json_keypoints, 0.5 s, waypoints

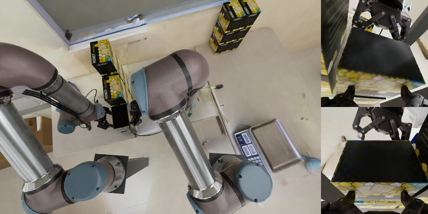R 315 233 216, -14 61 -78, 98 20 -1, 88. L 291 337 216, -13 -69 -72, -92 -19 34, 88. Camera 83 1 1175, 29 4 -96, -1 -100 -4
{"right": {"points": [331.1, 159.7, 309.4, 262.1, 222.4, 216.7, 367.4, 244.4, 215.6]}, "left": {"points": [305.9, 419.6, 302.4, 241.3, 327.3, 234.7, 340.5, 347.2, 198.2]}}

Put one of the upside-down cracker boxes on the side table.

{"right": {"points": [320.4, 146.7, 315.2, 250.4, 208.8, 222.8, 355.4, 232.3, 221.7]}, "left": {"points": [292.9, 395.7, 307.1, 229.3, 302.3, 239.7, 328.4, 323.1, 203.3]}}
